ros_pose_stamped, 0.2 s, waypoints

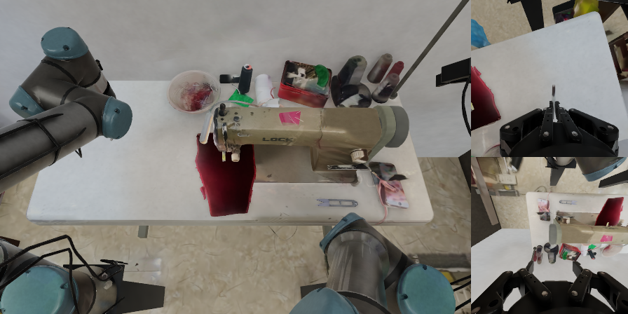R 375 -437 407, 45 2 -89, -1 100 2, 88. L 459 339 108, 0 -1 -100, 30 95 -1, 7. Camera 2 5 853, 43 -1 -90, 0 -100 1
right_pose: {position: {x: 0.3754, y: -0.4366, z: 0.4073}, orientation: {x: -0.003, y: 0.973, z: 0.011, w: 0.231}}
right_gripper: {position: 0.0876}
left_pose: {position: {x: 0.4590, y: 0.3392, z: 0.1081}, orientation: {x: 0.154, y: 0.988, z: -0.003, w: 0.003}}
left_gripper: {position: 0.0075}

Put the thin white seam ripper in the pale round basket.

left_pose: {position: {x: 0.4604, y: 0.3361, z: 0.1123}, orientation: {x: 0.154, y: 0.988, z: -0.003, w: 0.003}}
left_gripper: {position: 0.0000}
